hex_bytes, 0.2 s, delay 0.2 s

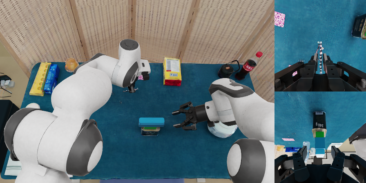R 209 936 372, -82 57 -1, 1 -1 -100, 54. L -12 915 528, 1 100 0, 19 0 -98, 11. Camera 1109, 2 87 49, 100 -2 0

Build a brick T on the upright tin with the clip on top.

8008008008008008005EB80595D7C880880486CFFF
